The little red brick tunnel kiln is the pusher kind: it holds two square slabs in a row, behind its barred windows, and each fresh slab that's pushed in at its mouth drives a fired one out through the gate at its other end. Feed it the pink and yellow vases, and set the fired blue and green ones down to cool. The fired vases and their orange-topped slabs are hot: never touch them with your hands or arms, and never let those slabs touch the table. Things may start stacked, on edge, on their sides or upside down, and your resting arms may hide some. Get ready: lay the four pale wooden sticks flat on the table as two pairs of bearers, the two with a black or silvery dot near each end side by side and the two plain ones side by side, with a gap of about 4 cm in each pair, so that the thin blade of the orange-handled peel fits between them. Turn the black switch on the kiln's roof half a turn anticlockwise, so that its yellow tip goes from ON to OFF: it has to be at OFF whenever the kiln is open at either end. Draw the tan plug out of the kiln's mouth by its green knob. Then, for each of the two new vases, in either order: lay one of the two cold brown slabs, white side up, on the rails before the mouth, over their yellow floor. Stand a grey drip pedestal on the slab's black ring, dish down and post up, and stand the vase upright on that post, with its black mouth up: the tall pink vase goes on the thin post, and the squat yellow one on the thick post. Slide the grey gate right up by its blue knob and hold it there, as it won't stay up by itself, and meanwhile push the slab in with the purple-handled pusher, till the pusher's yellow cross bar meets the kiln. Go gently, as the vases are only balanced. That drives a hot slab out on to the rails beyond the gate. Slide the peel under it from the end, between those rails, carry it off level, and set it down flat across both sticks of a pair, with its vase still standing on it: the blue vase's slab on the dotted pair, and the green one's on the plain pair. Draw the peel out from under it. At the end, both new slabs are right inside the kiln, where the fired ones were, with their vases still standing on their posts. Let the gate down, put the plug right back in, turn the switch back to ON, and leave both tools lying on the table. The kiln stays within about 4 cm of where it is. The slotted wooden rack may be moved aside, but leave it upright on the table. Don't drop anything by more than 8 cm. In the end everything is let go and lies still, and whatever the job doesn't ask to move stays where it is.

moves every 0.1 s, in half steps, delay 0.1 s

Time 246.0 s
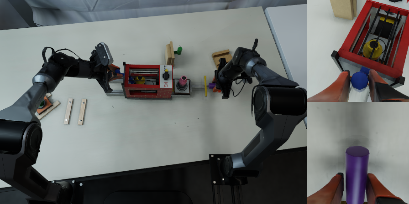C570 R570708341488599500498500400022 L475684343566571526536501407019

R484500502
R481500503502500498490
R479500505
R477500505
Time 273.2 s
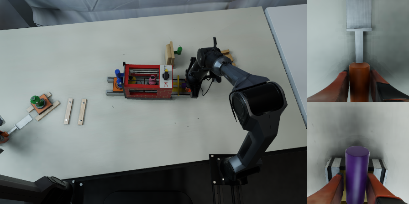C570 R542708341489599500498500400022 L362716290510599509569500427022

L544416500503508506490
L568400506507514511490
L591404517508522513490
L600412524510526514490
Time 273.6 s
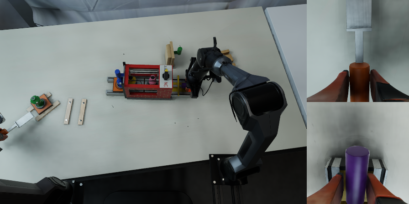C570 R542708341489599500498500400022 L369703291507599511564504424022

L591428531509526511490
L580444532509526509490
L572452532507526507490
L572462536505526505490
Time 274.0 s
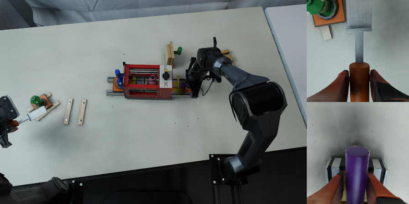C570 R542708341489599500498500400022 L384692296503599516551512415022

L571468542504528503490
L568470546504528503490
L563476553502528502490
L560480561502526500490
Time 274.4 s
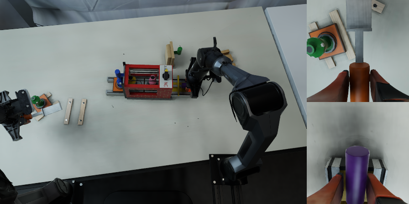C570 R542708341489599500498500400022 L396689302506599515535512407022

L560488563500526500490
L558500565496524499490
L555508568494524497490
L553512570492522497490
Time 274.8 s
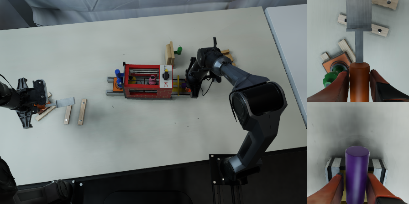C570 R542708341489599500498500400022 L406689312509599513520511403022

L549516569492520497490
L549522569494518497490
L545524569494516499490
L543528571494512499490
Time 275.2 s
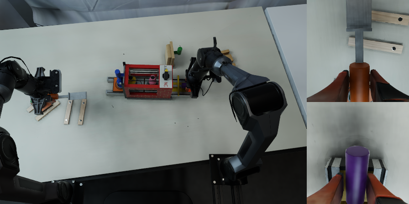C570 R542708341489599500498500400022 L414694323512599506507505400022

L540530572494510499490
L537532570496510499490
L533536565496508499490
L528536558498506500490
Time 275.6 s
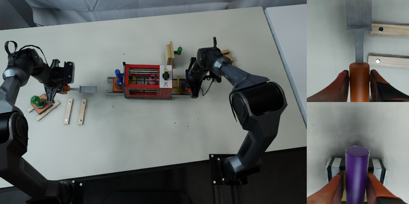C570 R542708341489599500498500400022 L421701334513599501500501400022

L525532552498504500490
L519520539
L522510527
L526502516
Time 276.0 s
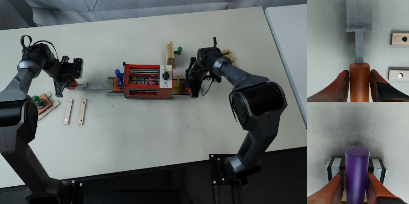C570 R542708341489599500498500400022 L425708341513599498497498400022

L529498512
L526496514
L516494512
L514492514506498499490
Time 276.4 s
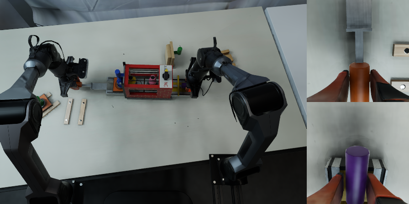C570 R542708341489599500498500400022 L428710341513599497496497400022

L516492512506498499490
L519492511
L521492509
L517492506
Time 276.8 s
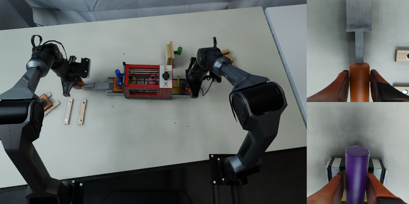C570 R542708341489599500498500400022 L431710342513599498496498400022

L511492506
L507492507
L505492507
L503492506
